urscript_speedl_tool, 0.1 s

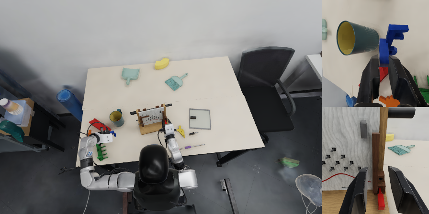R 7 976 442, -24 7 97, 97 0 24, 27. L -338 996 370, 34 74 58, 5 61 -79, 12. Camera 1110, -2 88 48, 100 2 0

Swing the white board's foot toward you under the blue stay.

speedl(in_tool([0.000, 0.000, 0.000, 0.00, 0.00, 0.00]), a=5) # right
rq_move(172) # right
speedl(in_tool([0.107, -0.089, 0.077, 0.25, 0.65, -0.17]), a=5) # left
rq_move(255) # left
